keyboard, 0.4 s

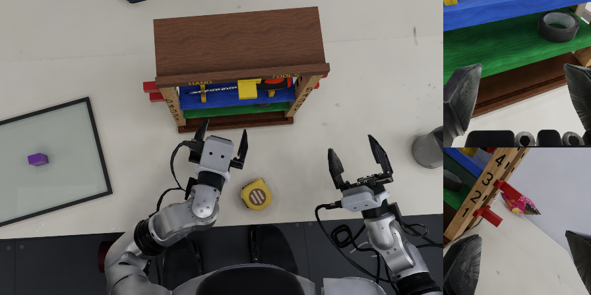R 238 700 122, -34 -11 93, 74 -64 20, 72. L 7 729 162, 23 32 92, 97 2 -24, 69. Camera 831, 0 99 17, 100 0 0

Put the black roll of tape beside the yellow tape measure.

R> d8 r5 w5 i1 e2 l2 L> d32 r2 w11 i4 e4 l3
